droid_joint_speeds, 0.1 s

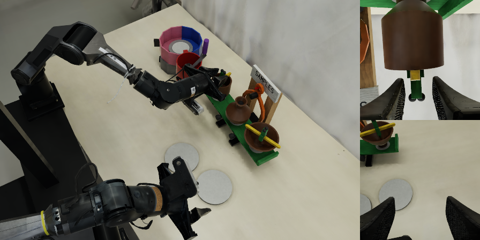R joints -7 36 -22 0 32 3, 212 -335 216, 73 -12 -67, -17 -98 -1, 59. L joints -50 136 -99 92 56 62, 499 -23 164, 96 14 -26, -14 99 0, 32. Camera 48 -518 870, 30 48 -82, 85 -52 1

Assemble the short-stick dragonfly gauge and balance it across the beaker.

[0.00, 0.00, 0.00, 0.00, 0.00, 0.00, 0.40, -0.05, -0.44, 0.51, -0.27, 0.06, -0.24, 0.66]
